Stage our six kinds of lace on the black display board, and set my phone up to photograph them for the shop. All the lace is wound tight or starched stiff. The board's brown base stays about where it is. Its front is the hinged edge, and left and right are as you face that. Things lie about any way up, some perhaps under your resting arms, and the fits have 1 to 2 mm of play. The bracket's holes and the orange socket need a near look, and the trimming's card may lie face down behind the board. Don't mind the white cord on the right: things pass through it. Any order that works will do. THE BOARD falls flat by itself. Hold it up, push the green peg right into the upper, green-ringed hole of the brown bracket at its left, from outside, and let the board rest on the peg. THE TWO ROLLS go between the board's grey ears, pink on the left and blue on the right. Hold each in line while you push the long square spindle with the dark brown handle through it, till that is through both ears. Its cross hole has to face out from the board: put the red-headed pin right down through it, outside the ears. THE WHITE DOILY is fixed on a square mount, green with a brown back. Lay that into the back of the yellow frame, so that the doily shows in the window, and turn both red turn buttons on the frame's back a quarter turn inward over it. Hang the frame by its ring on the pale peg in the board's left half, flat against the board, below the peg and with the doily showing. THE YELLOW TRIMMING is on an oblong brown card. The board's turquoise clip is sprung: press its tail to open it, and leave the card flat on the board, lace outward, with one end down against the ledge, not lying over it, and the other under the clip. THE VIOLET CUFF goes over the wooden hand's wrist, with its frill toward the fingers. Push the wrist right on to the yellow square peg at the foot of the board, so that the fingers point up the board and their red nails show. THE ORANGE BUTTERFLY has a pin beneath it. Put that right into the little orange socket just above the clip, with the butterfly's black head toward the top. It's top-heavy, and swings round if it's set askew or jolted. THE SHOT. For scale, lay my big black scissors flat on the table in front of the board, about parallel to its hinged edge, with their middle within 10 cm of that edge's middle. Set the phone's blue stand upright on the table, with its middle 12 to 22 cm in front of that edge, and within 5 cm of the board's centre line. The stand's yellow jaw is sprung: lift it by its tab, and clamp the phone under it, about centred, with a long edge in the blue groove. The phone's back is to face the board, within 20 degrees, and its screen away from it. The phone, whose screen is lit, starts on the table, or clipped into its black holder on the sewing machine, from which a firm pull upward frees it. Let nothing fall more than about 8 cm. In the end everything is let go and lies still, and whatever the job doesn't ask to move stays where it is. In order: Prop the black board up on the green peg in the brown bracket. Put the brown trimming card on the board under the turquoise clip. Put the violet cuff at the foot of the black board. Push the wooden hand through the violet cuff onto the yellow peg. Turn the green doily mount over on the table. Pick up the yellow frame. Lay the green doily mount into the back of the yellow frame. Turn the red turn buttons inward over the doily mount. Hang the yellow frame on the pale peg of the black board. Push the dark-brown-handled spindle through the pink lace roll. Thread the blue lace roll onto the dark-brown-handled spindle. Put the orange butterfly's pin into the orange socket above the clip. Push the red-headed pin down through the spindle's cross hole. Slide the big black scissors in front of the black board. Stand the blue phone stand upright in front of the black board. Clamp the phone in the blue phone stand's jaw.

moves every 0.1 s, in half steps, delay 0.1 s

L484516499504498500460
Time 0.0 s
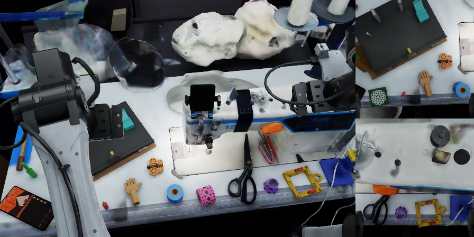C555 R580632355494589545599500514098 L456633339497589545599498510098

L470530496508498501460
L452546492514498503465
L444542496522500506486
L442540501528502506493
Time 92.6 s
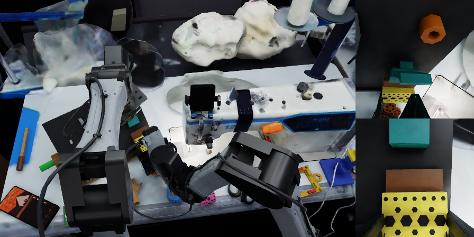C555 R476693367449533579583497555054 L468667376503593537572473564000

R486474501505498510490
R488476501503498510490
R488476501503498510490
R488476501503498510490
R488476499503498510490
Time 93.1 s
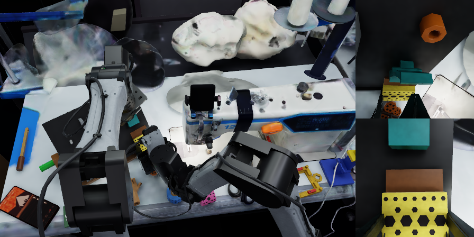C555 R476693368449533579583497555054 L468667376503593537572473564000

R488478499503500508490
R490482497503500508490
R492484497504500506490
R498490500
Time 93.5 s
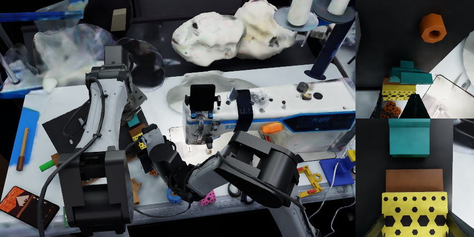C555 R475691368448531580584499555054 L468667376503593537572473564000

R500494498
hold
hold
hold
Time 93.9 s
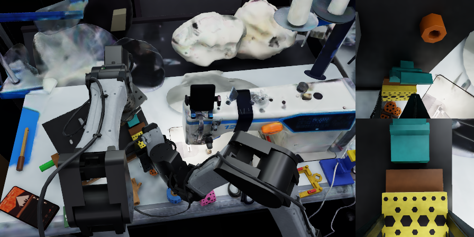C555 R475690369448529580584500555054 L468667376503593537572473564000

hold
L496504506
L491506511
L487510517
L484506521
L488498521
L490488525506500500500
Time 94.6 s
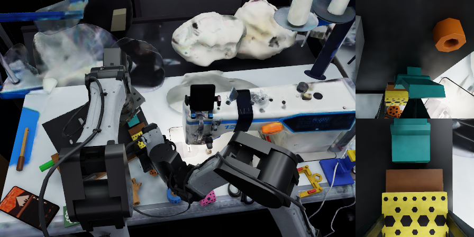C555 R474690368448529580584500555054 L467671376502594533572475565000

L490486527508500501500
L490486529508500501500
L487488531510500501500
L486490531510500501500
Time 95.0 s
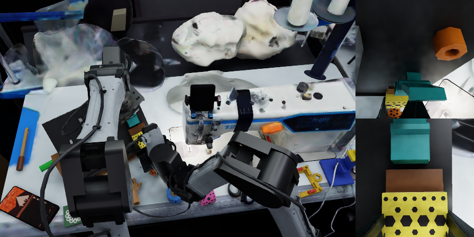C555 R475690368448529580584499555054 L466671377502595532572476565000

L487490531510500501500
L490490527510500501500
L490490527510500501500
L490490527512500501500
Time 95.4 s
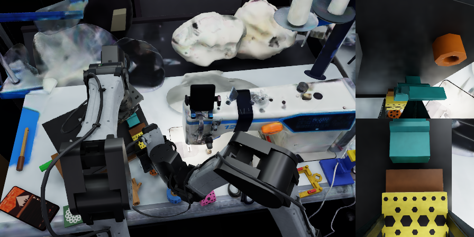C555 R475690368448529580584499555054 L466671378503595532572476565000

L490490527512500501500
L490490527512498501500
L490490527512498501500
L492488525512498503500
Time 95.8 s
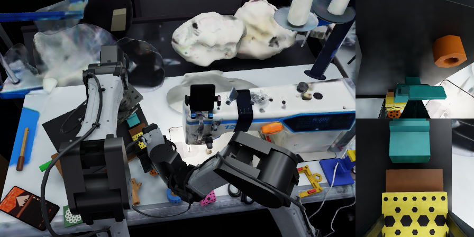C555 R475690368448529580584499555054 L465672378504595532572475565000

L494488522510498503500
L495488518510498503500
L495490516508500503500
L495494508
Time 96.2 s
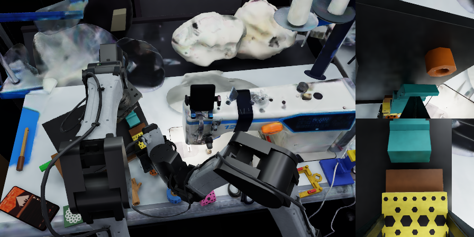C555 R475690368448529580584499555054 L465671380503594535572473564000

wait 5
R496494504
R494492506502498502490
R489488509
R485484511
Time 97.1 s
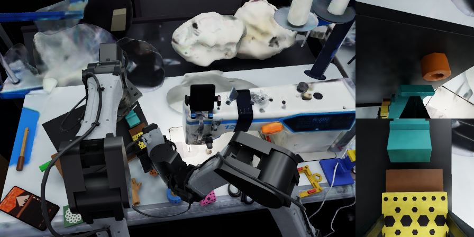C555 R475690368448529580584499555054 L465671381503593536572473564000

R483480515504498504490
R481478517506498504490
R482478519507498507490
R484482519507498507490
R484484519509498507490
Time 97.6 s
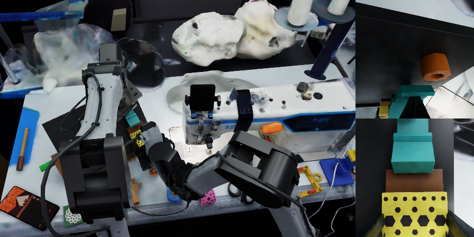C555 R473688369447527581584499555054 L465670381503593536572473564000

R482486519511498509490
R485492517509498507490
R487500515506498504490
R487502513506498504490
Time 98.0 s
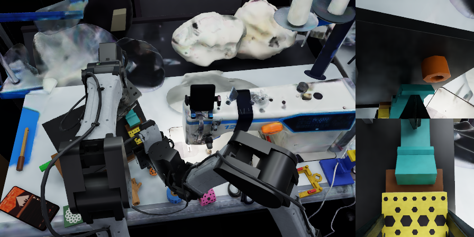C555 R472686370446524581583500555054 L464670381502593536572473564000

R487502513
R489502513
R489502513
R491506509
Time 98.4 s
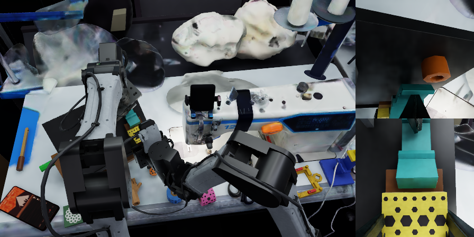C555 R472685370446522581583500555054 L464670381502593536572473564000

R496510504
R498506502
hold
hold
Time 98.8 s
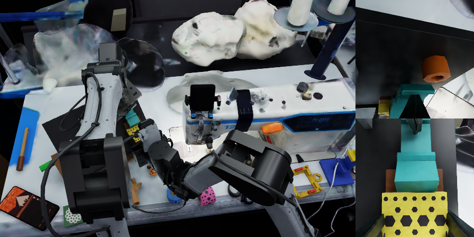C555 R471686372446520582583500555054 L464670381502593536572473564000

R500504500
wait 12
R500504502502500500490
R500504506506500502490
R499504508508500505490
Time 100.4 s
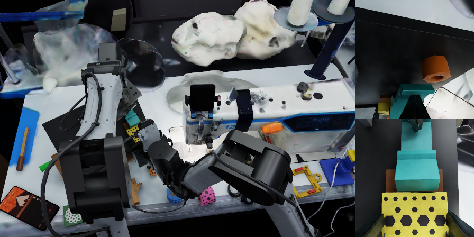C555 R471687372446521581583500555054 L464670381502593536572473564000

R499498510511500509490
R500494506509500507490
R500494506508500505490
R502498502
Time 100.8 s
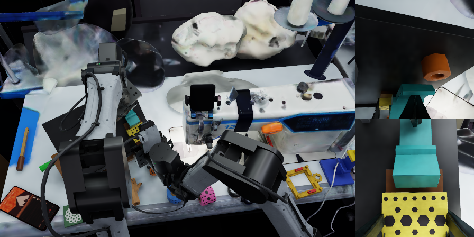C555 R470688372445517582583499555054 L464670381502593536572473564000

R504500500
R506504498
R506506496
R506508496
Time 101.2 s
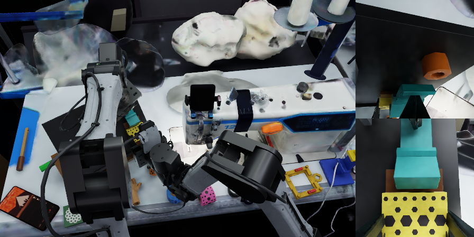C555 R470687373445515582583499556054 L464670381502593536572473564000

R508508497
R506508494
R506510494
R506510494
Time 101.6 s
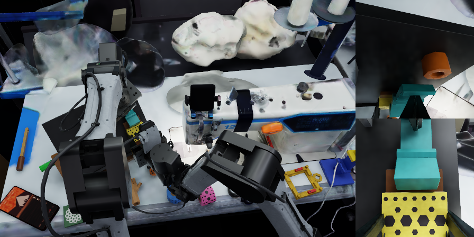C555 R470687373445514582583500556054 L464670381502593536572473564000

R508510497
R506508496
R504506498
R502504498
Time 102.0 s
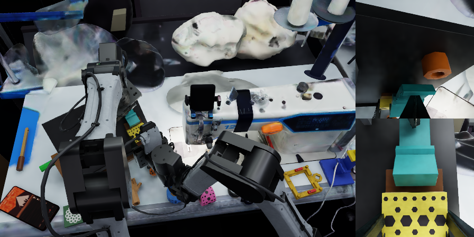C555 R471687372445514582583500556054 L464670381502593536572473564000

R502506498
R502506498
R502506498
R502506500
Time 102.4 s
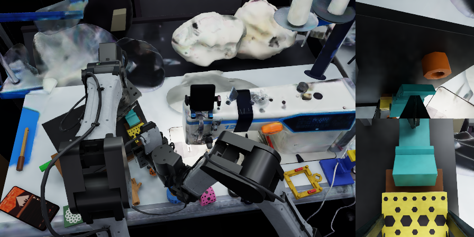C555 R471687372445514582583500556054 L464670381502593536572473564000

R500506500
R500506500
R500506498
R500506500
R500506500
R502506500
R500506500
R500506500
R500506500
R500504500
R500504500
R500504500
R500504500498500498532
R500504500498500498532
R500500500500500502522
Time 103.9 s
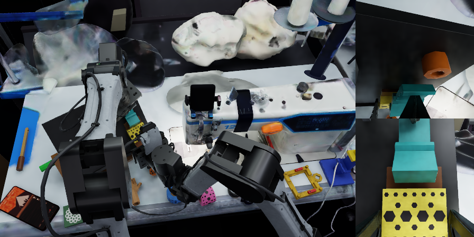C555 R471689372445516582583499555073 L464670381502593536572473564000

R498488500502500506500
R498488500
R498488502
R498488502 L502498496
R498488500 L505494492
R498488500 L509492487
R498488502 L511492485
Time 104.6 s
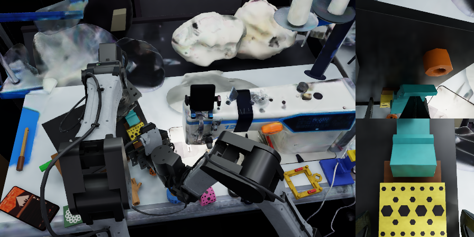C555 R472690372446517582583498555084 L464670380503593536572473564000

R498488502 L511494487
R498488500 L507490491
R498488500 L505486492
R498490502 L503482492
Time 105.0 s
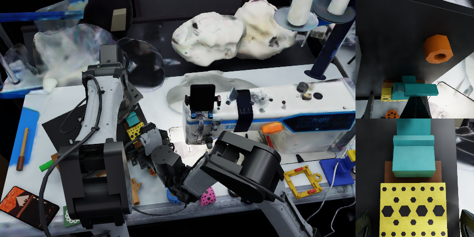C555 R471689372445517582583499555084 L465669379503593536572473564000

R500492502 L503480492
R500494502 L502480494
R500496500 L502482496
L502484496
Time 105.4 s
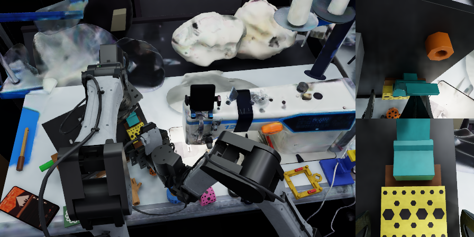C555 R471689372445515582583500555084 L465669378503593536572473564000

L502484496
L502484496
L504484496
L504488498
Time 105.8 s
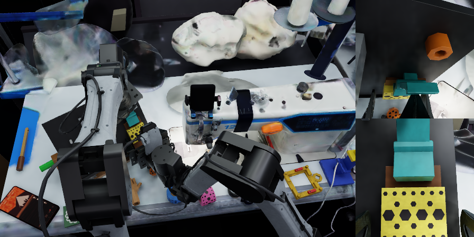C555 R471688372445515582583500555084 L465668378502593537572473564000

L506496494
L505504492
L505508492
L504506496
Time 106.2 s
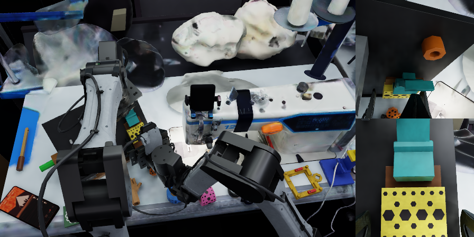C555 R471688372445515582583500555084 L465666378501593537572473564000

L504504498
L502504498
L502504500
L502504500
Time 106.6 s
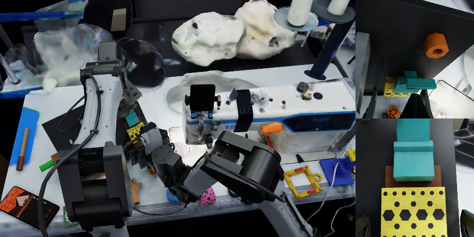C555 R471688372445515582583500555084 L465666377501593536572474564000

L502504500
L502504500
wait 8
R505498492 L500488494
R509496487 L499472488
R516492477 L497458484
R518480473 L498442480
R526464454502504506500 L499444486
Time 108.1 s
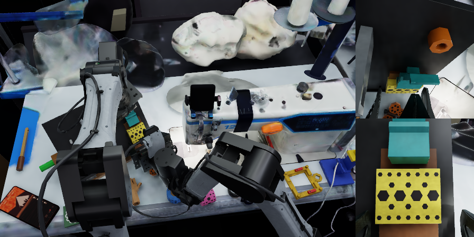C555 R474692370446519582583498556084 L465666376502594535572475565000

R535454441499508508500 L499458488
R528458454499508508500 L499474490
R535460459493518507500 L498484494
R548470458486526505500 L498484496
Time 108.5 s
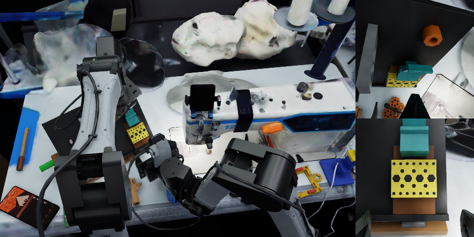C555 R479688361446519582583500555084 L465661375502593536572474564000

R558478450480528502500 L498482498
R564480447478532500500 L498482500
R572490452474538498500 L498486500
R582502452472540494500 L498492500
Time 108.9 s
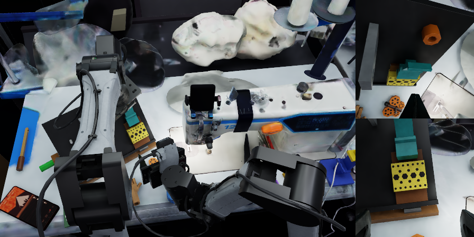C555 R485682353453524585588507547084 L465660375502593536572474564000

R588510455473540492500
R594516459473540488474
R597520462473540486474
R601520464475538486485
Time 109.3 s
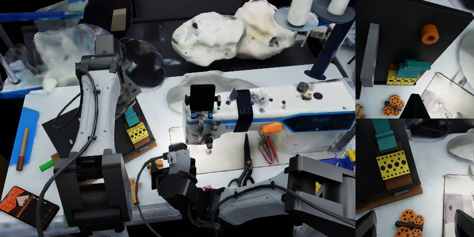C555 R494679345466535587594514532067 L465659374502593536572474564000

R601514466477538486500
R605508468479538488500
R609504471479538488500
R584498481487530491500
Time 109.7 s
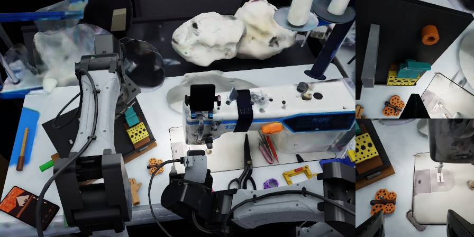C555 R507682339480548585598514515059 L465659375502593536572474564000

R588496483487528491500
R592498483485528491500
R596494484485528491500
R602498482481528490500
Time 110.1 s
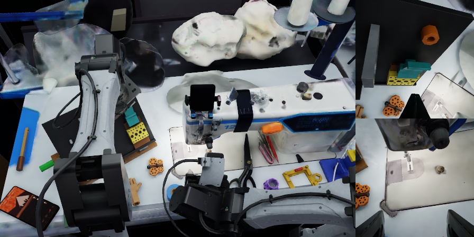C555 R519682336491556583599514501059 L465659375502593536572474564000

R606504480479528490500
R610508479477528490500
R614512477473528488500
R618520473471526486500
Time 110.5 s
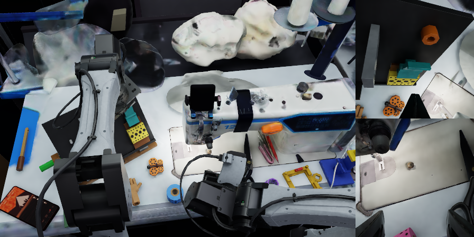C555 R531681334500563577598516487059 L465659375502593536572474564000

R614522473469524486500
R613522471467522485500
R611522471465522487500
R599522470467518487500
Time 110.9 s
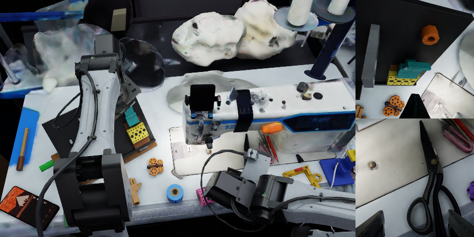C555 R546682332510573568595514471059 L465659375502593536572474564000

R595526469467516487500
R587526471467512485500
R580526474469510486500
R556520476475502486500
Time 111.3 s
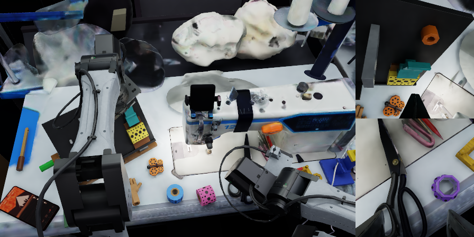C555 R559685331518581556589511456059 L465659375502593536572474564000

R542524481479498488500
R533526485481496488500
R533526489485498491500
R529520494489498491500
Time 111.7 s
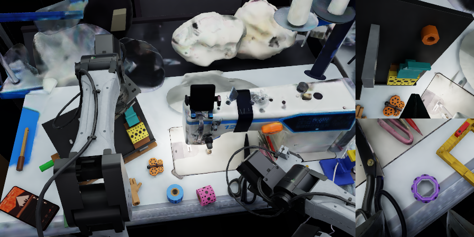C555 R565688329521585548588505452059 L465659375502593536572474564000

R519512493491496493500
R512510495493494493500
R510510495494494494500
R510514495494496494500
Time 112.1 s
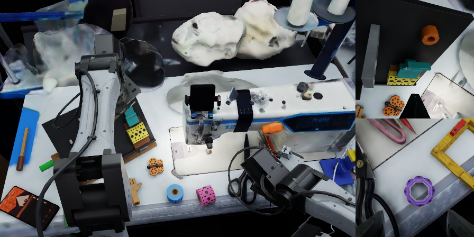C555 R567690330521586546588504452059 L465659375502593536572474564000

R512516497494496494500
R512516497494496494500
R512516497494496494500
R508512495493496493500
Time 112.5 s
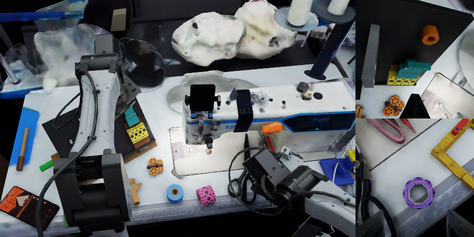C555 R568692330521586546588504452059 L465659375502593536572474564000

R508508495494496494500
R508504495494496494500
R509504493494498494500
R511504491495498492500
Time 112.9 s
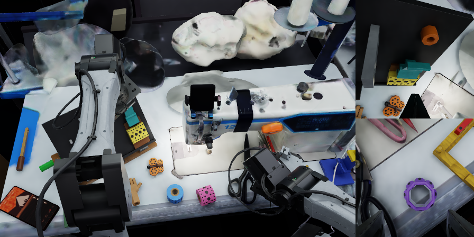C555 R568693331520587546588505453059 L465659375502593536572474564000

R511504491495498492500
R511502491495498492500
R511502493494500494500
R508500495496500494500
R506500498
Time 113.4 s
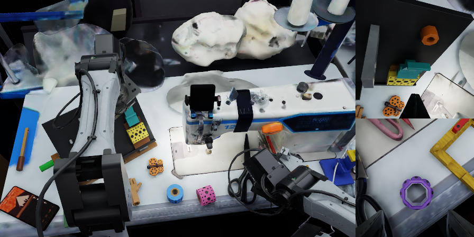C555 R568693330521587544589501454059 L465659375502593536572474564000

R502496500
R502496502
R502496504
R500496504
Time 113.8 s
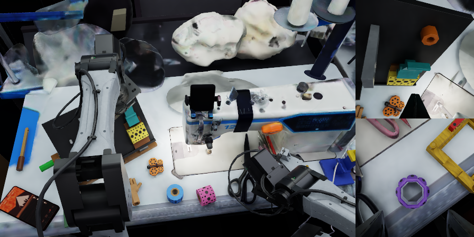C555 R569694329523588543589500454059 L465659375502593536572474564000

R500496504
R500496504
R498496504
R498498504
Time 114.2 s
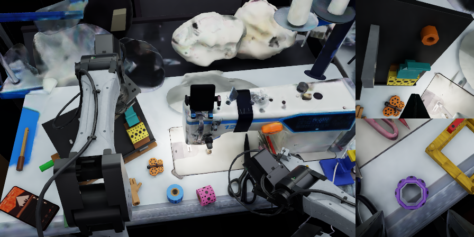C555 R569693329523587543589499453059 L465659375502593536572474564000

R498498504
R498498502
R498498502
R498498502
R498498504
R498498502
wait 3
R500506506
R503514512
R505522514502498502500
R507530513
R504530502496494500500
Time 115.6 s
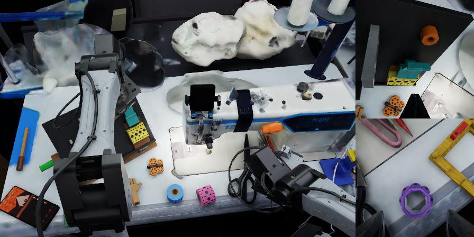C555 R570694332523586545588502452059 L465659375502593536572474564000

R500532500494492500500
R498532500494492502500
R500536498494494502500
R500536498494494502500
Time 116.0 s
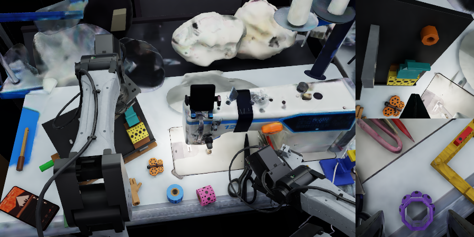C555 R571696334523585547588502453059 L465659375502593536572474564000

R498534498494494502500
R500534498494494502500
R498530496494494504500
R497526492494494504500
